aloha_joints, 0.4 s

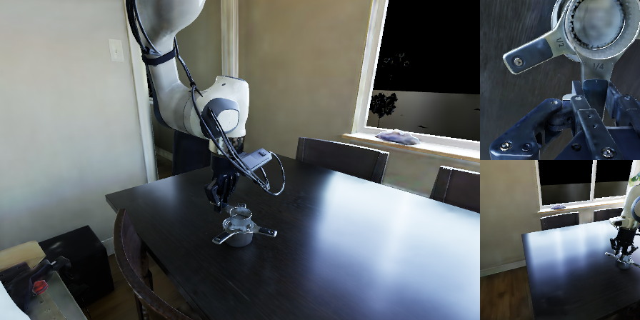R joints -29 24 27 -135 -10 156 -93, 502 21 85, -1 11 -99, -99 -15 0, 26. Camera 62 -415 433, 73 61 -32, 64 -76 1
[-0.503, 0.425, 0.471, -2.362, -0.181, 2.719, -1.623, 0.29]

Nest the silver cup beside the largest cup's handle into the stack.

[-0.458, 0.472, 0.430, -2.341, -0.204, 2.745, -1.597, 0.00]
